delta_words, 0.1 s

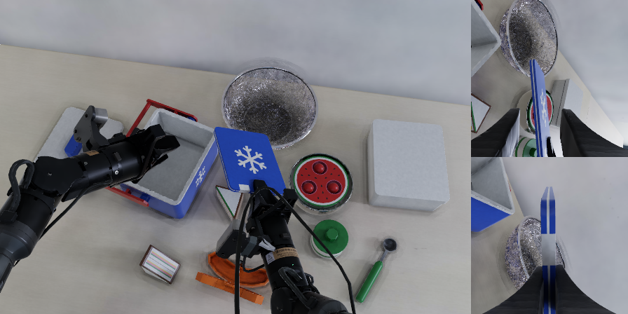R 41 782 341, -23 18 96, 42 -87 27, 8. L -117 688 374, 63 54 56, 56 -81 14, 32. Camera 963, 0 89 46, 100 0 0

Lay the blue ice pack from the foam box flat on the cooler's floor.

R left 31 up 35 away 3 tipaway 6 cw 1 tipleft 6 close 8 L tipaway 0 open 1
